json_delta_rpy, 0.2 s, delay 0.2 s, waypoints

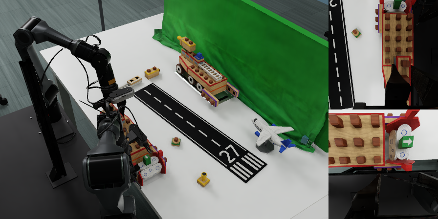R 95 -162 91, 12 -1 -99, 0 -100 1, 98. L 174 37 118, -1 -36 -93, -100 -1 1, 31. Camera -192 -832 994, 41 62 -67, 84 -55 0

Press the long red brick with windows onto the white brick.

{"right": {"position": {"x": 0.2, "y": 0.0, "z": -0.3}, "rotation": {"roll": -0.4, "pitch": 0.4, "yaw": 0.2}}, "left": {"position": {"x": -0.7, "y": 1.6, "z": -1.8}, "rotation": {"roll": 0.3, "pitch": -0.2, "yaw": -0.2}, "grip": 0.00}}
